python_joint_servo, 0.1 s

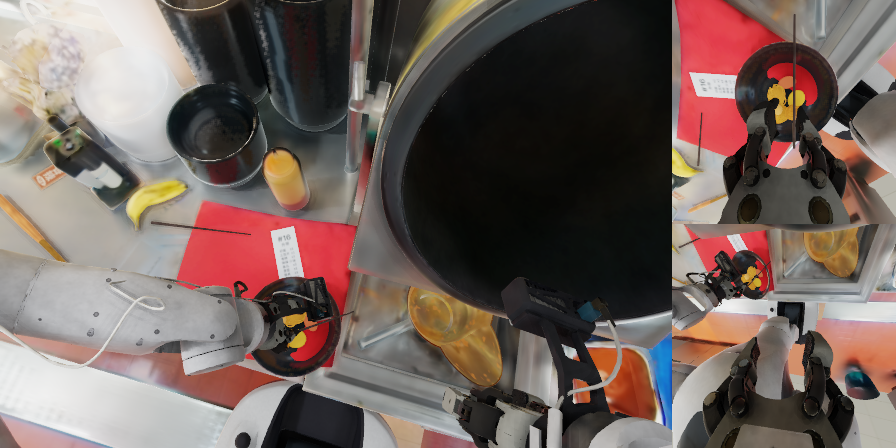R joints -69 65 118 -120 91 35 70, 243 -139 444, 9 21 -97, -1 -98 -21, 62. L joints -31 -43 46 -135 -4 21 -34, 280 112 123, 18 -29 -94, -85 -53 0, 23. Camera 256 17 872, 30 9 -95, 27 -96 0
right.servo_j([-1.207, 1.132, 2.052, -2.089, 1.593, 0.606, 1.215])
right.gripper.move(0.062)
left.servo_j([-0.546, -0.746, 0.805, -2.352, -0.071, 0.374, -0.597])
left.gripper.move(0.023)

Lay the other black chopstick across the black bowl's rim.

left.servo_j([-0.600, -0.600, 0.894, -2.272, 0.061, 0.131, -0.629])
left.gripper.move(0.024)
